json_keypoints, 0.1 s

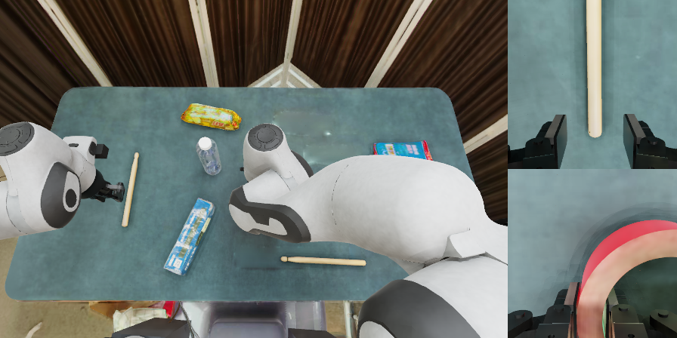R 472 -41 37, -3 1 -100, -100 -7 3, 15. L 402 353 124, 0 -1 -100, 6 -100 1, 38. Camera 220 -35 847, 37 2 -93, 7 -100 1
{"right": {"points": [475.2, -42.2, 156.5, 489.4, -40.2, 36.1, 454.6, -42.6, 37.0]}, "left": {"points": [402.6, 353.2, 244.1, 403.9, 323.5, 124.2, 400.3, 381.6, 123.9]}}

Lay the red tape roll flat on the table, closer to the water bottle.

{"right": {"points": [480.4, -37.2, 149.7, 514.3, -34.1, 29.7, 446.5, -38.7, 29.7]}, "left": {"points": [402.5, 352.9, 244.1, 404.0, 323.3, 124.2, 400.3, 381.5, 123.9]}}
